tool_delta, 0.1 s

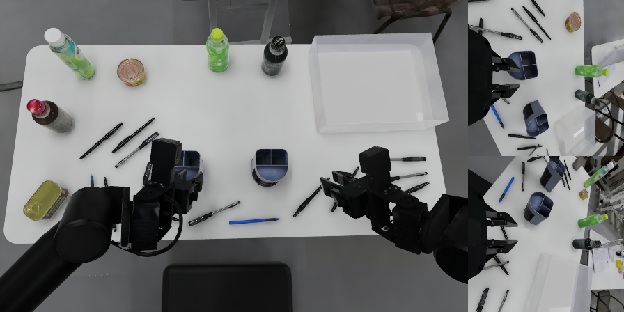R 254 725 104, -34 82 47, 89 13 44, 30. L -81 715 107, 26 84 47, 96 -16 -24, 30. Camera 847, 3 98 22, 100 -3 0

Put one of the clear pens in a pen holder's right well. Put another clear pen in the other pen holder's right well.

R495516497498489495501 L499464494506489499501
